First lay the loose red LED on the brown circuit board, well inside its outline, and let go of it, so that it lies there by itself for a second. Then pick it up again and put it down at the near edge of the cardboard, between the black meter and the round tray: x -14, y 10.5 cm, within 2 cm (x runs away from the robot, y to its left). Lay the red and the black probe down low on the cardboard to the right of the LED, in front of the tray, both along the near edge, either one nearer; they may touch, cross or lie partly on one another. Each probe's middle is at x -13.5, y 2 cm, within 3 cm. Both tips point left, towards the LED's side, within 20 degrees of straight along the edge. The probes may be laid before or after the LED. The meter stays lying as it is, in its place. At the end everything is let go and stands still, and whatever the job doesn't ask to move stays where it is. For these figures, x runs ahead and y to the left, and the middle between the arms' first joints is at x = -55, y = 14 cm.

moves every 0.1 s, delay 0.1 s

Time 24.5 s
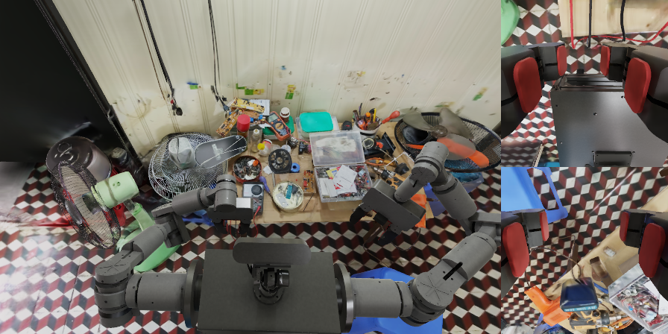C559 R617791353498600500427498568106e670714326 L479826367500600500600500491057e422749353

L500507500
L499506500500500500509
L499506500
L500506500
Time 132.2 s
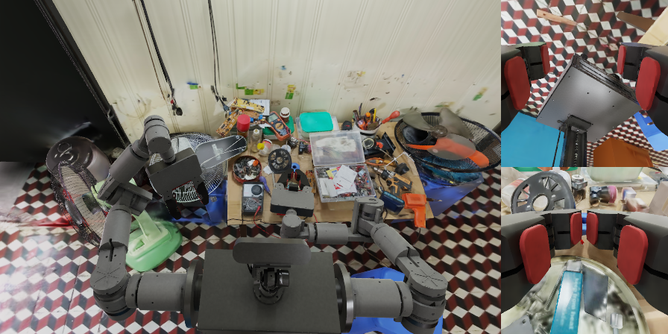C559 R551815434516543589599497484031e601755339 L437786377508598484588500547106e385717360

hold
hold
R500500500500500500516
hold
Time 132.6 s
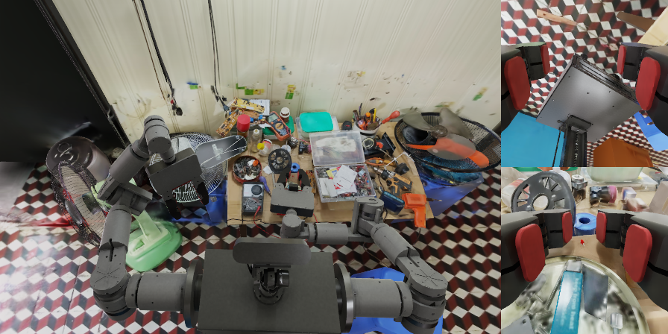C559 R551815434516543589599497484043e601755339 L437786377508598484588500547106e385717360

hold
R500500500500500500516
hold
hold
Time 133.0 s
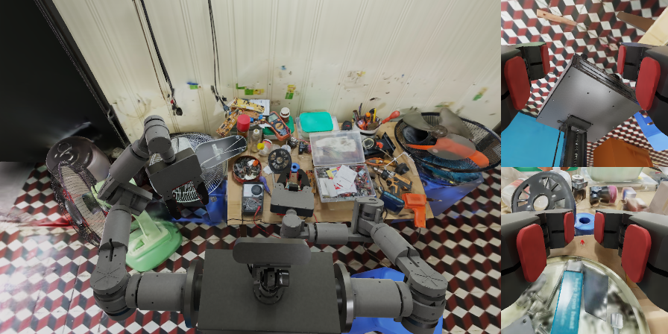C559 R551815433516543589599497484030e601755339 L437786377508598484588500547106e385717360

R500500500500500500509
hold
hold
R500500500500500500517
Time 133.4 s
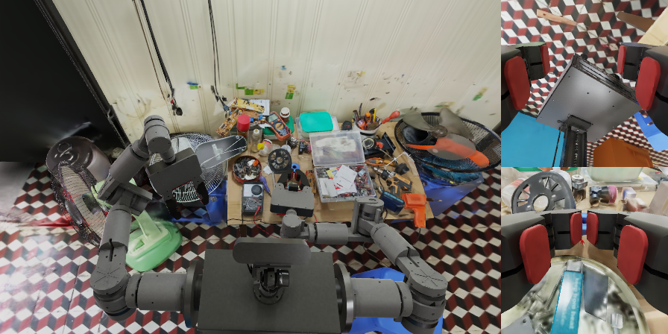C559 R551815433516543589599497484031e601755339 L437786377508598484588500547106e385717360

hold
hold
R500500500500500500515
hold
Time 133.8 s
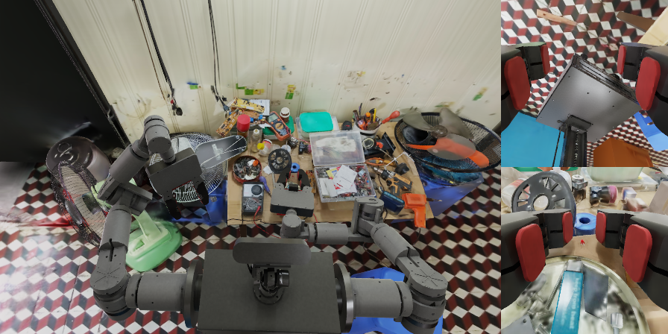C559 R551815433516543589599497484043e601755339 L437786377508598484588500547106e385717360

hold
R500500500500500500516
hold
hold
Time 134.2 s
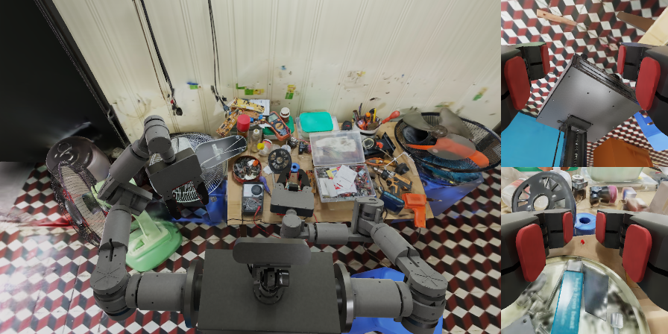C559 R551815433516543589599497484031e601755339 L437786377508598484588500547106e385717360

R500500500500500500517
hold
hold
R500500500500500500517
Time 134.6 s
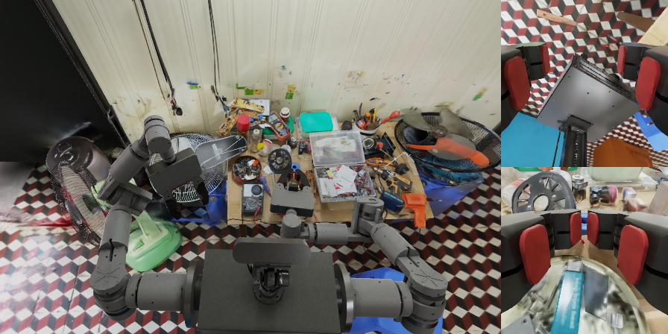C559 R551815433516543589599497484031e601755339 L437786377508598484588500547106e385717360

R500500500500500500505
hold
R500500500500500500515
hold
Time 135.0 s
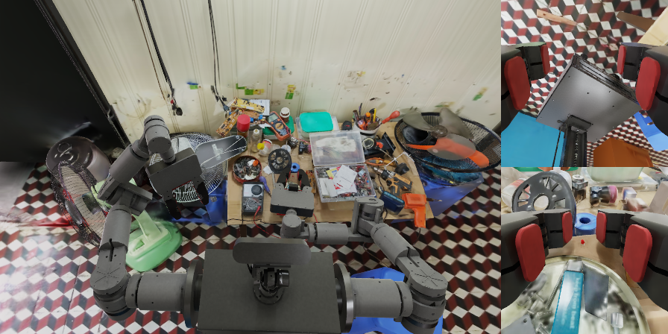C559 R551815433516543589599497484044e601755339 L437786377508598484588500547106e385717360

hold
R500500500500500500517
hold
hold
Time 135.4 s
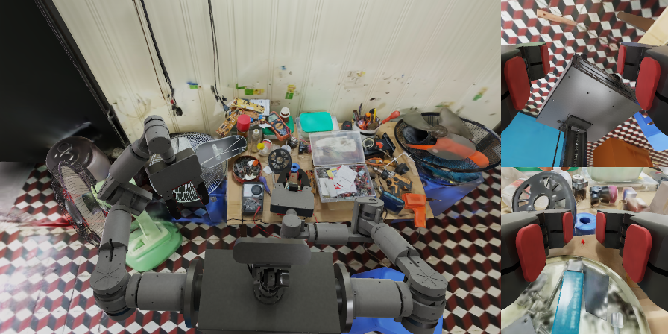C559 R551815433516543589599497484044e601755339 L437786377508598484588500547106e385717360

R500500500500500500517
hold
hold
R500500500500500500517
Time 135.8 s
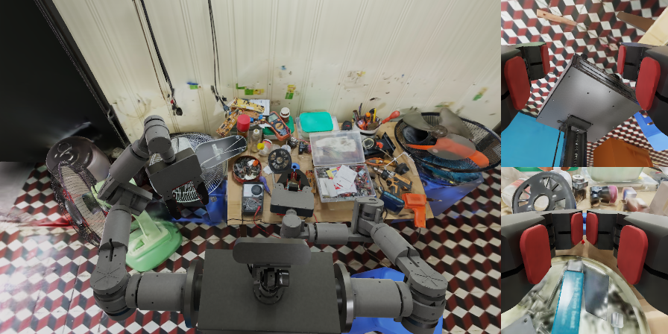C559 R551815433516543589599497484030e601755339 L437786377508598484588500547106e385717360

hold
R500500500500500500505
R500500500500500500521
hold
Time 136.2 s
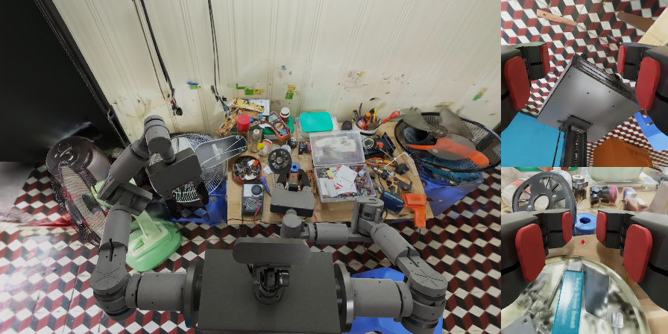C559 R551815433516543589599497484045e601755339 L437786377508598484588500547106e385717360

hold
R500500500500500500518
hold
hold
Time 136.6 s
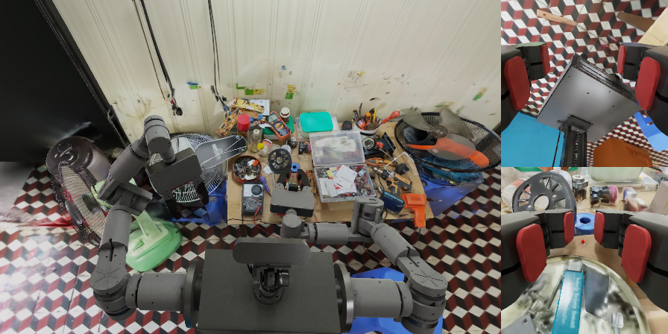C559 R551815433516543589599497484040e601755339 L437786377508598484588500547106e385717360

R500500500500500500514
hold
hold
R500500500500500500516
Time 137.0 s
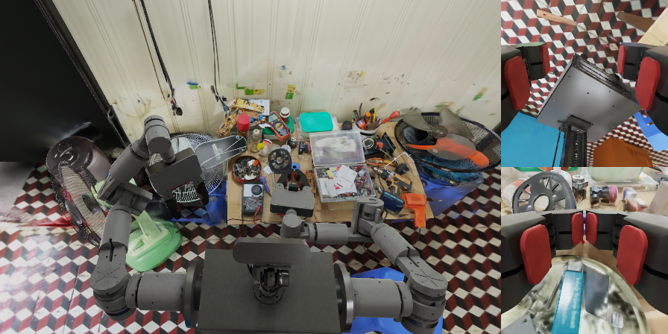C559 R551815433516543589599497484013e601755339 L437786377508598484588500547106e385717360

hold
hold
R500500499500500500520
hold
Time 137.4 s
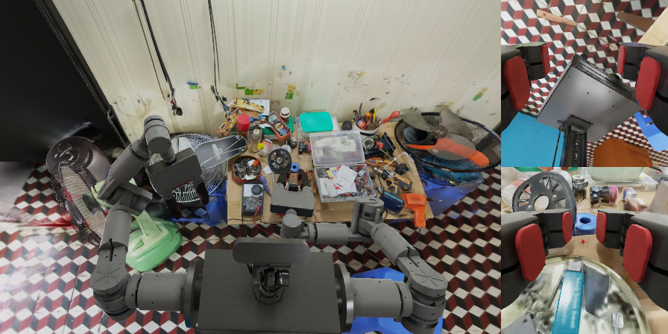C559 R551815433516543589599497484041e601755339 L437786377508598484588500547106e385717360

R500500500500500500507
R500500500500500500520
hold
R500500500500500500510
